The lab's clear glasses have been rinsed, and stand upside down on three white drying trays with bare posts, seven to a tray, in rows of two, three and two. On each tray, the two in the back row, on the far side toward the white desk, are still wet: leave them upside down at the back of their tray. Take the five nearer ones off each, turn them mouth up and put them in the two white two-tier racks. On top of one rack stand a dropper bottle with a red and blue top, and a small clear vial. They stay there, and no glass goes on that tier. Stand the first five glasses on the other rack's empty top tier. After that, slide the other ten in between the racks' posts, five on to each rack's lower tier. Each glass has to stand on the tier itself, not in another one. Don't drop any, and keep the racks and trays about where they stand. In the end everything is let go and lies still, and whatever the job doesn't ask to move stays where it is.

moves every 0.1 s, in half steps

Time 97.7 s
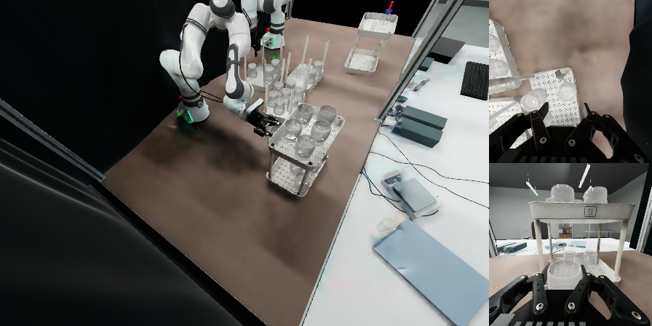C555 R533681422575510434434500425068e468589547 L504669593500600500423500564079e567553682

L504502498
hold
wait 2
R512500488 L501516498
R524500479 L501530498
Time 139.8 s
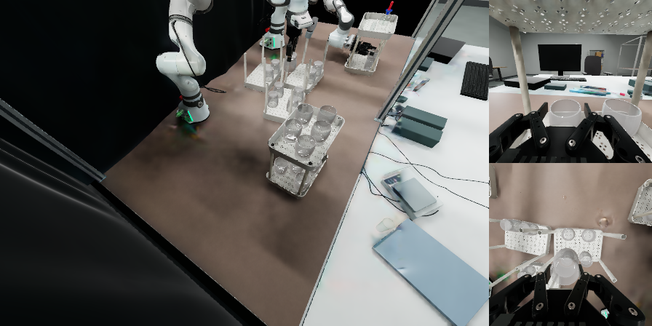C555 R557635520502599512461512409060e442566547 L732694625586510449449500414082e636625750

R533406582544482496490 L421484551
R541438608555478493490 L402484561
R546456615561476491490 L399484562
R547476618565474492490 L399484559
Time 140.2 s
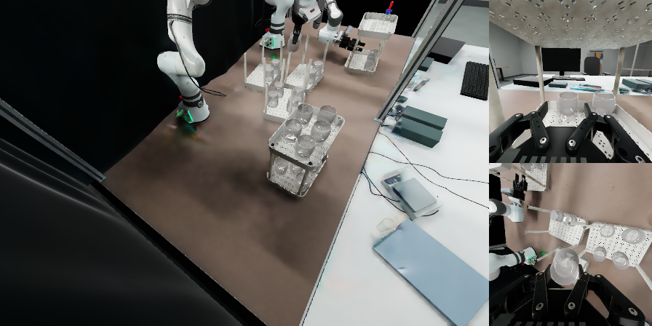C555 R564623543502586551477550417060e448560533 L713690637586510449449500414082e627619765

R548480612565474492490 L400484557
R548484616565472492490 L399480554502504497500
R551484620563474491490 L397476549501508494500
R550484621562474492490 L399458522501524478500e442474552
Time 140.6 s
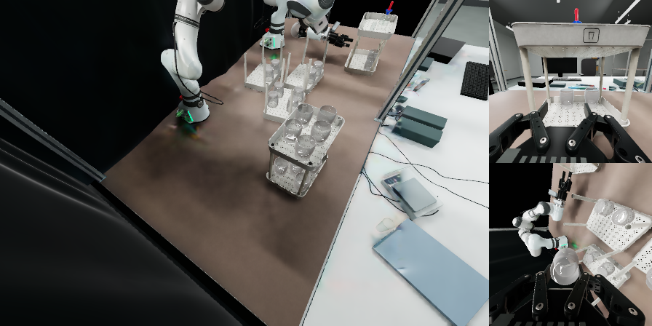C555 R573620567493554584495584446060e462567527 L692685646583506445445504417082e616613777

R549480619561474491490 L402444498501536463500e449474540
R534486605548480493490 L404438479500546456500
R523494592533488496490 L402434470499550453500
R506496566514494496490 L397430466499552451500
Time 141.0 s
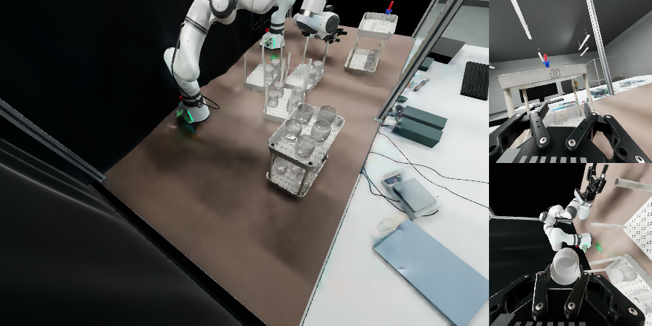C555 R579619588483527595504596473060e474579527 L671670641559482421426527438082e609608782

R501494542 L398432468497550450500
R501496510 L395430466494548448500
R499496502 L394430464489548447500
R501496498 L393434461488548449500
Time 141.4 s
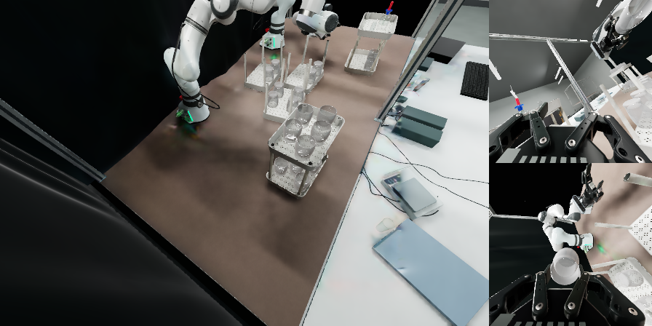C555 R579619591483527595505596474060e474580528 L649654634518461410425554462082e609602780

R501494498 L392436458486548448500e537466457
R500494500 L392436458485548450500e543464446
R500494500 L392438455485548450500
R500496500 L394442452483548450507
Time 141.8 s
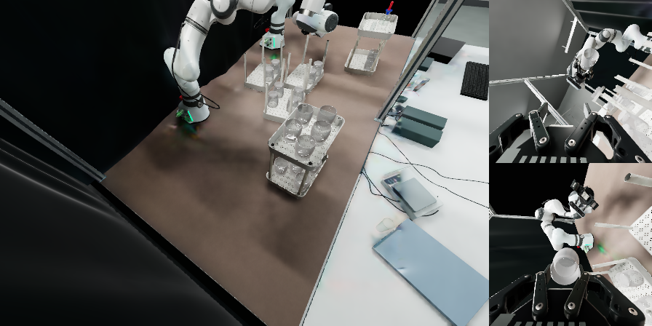C555 R579619591483526595505596474060e474580528 L625639625470452418441577477082e617596770

L394442452483548450507
L397446450483548450505e547468416
L398448448485548450500
L405458449487546446500
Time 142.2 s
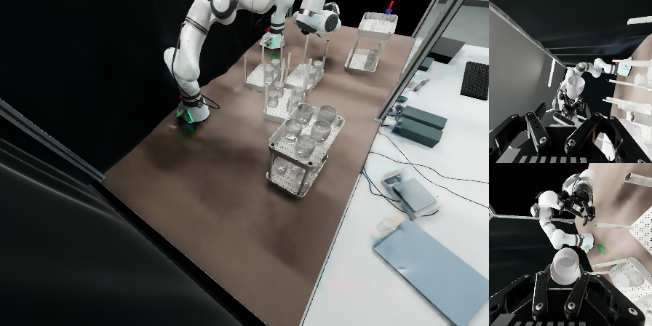C555 R579619591483526595505596474060e474580528 L602627615428462442466592482088e625591755

L414464450488542445500
L438478464487536446500
L455486474487534446500
L482496487491526460500e491458439
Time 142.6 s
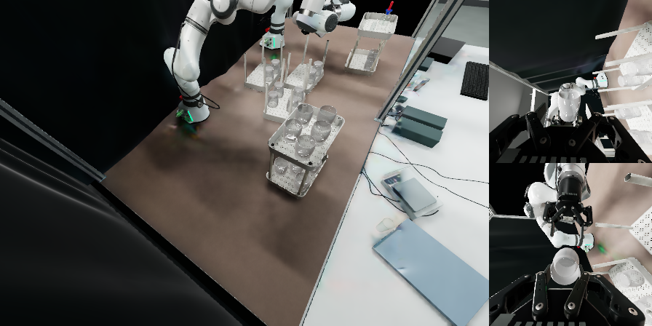C555 R579619591483526595505596474060e474580528 L589622608406490467499597476088e627582740

L494498494495518474500e492468454
L500504500499508490500
L502504501
hold
